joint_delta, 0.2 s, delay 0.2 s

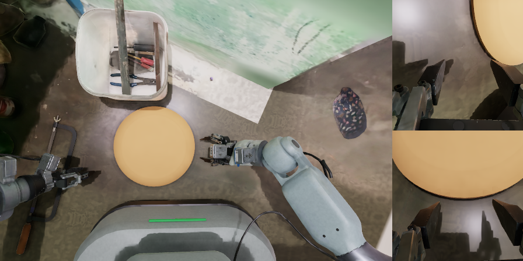R joints -71 55 -4 85 -15 2 -50, 226 -84 51, 0 64 -77, 100 0 0, 64. L joints 102 -41 -29 -94 -47 43 29, 157 300 86, 10 -50 -86, -12 -86 49, 54. Camera 296 1 879, -1 -8 -100, 1 -100 8

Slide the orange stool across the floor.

R500500500500500500500499 L314565708587339501502506
